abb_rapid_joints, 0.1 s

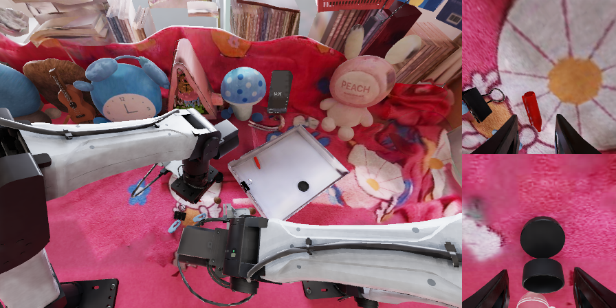R joints 77 93 51 -49 0 77, 55 -62 19, -1 -1 -100, 1 -100 1, 55. L joints -51 119 87 -68 2 -103, 213 39 24, -14 12 -98, 78 -60 -18, 32. Camera 35 -26 547, 50 -7 -86, -7 -100 4
T_ROB_R: MoveAbsJ [77.4,92.6,51.4,-49.3,-0.1,76.9], vmax, fine, tool0;
T_ROB_R: g_MoveTo 55.3;
T_ROB_L: MoveAbsJ [-50.6,119.1,86.8,-68.0,2.0,-103.0], vmax, fine, tool0;
T_ROB_L: g_MoveTo 32.3;

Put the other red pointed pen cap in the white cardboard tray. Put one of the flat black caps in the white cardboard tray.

T_ROB_R: MoveAbsJ [77.3,93.4,50.6,-47.9,-0.1,77.0], vmax, fine, tool0;
T_ROB_R: g_MoveTo 56.1;
T_ROB_L: MoveAbsJ [-51.1,120.0,86.3,-67.0,2.1,-102.7], vmax, fine, tool0;
T_ROB_L: g_MoveTo 33.0;
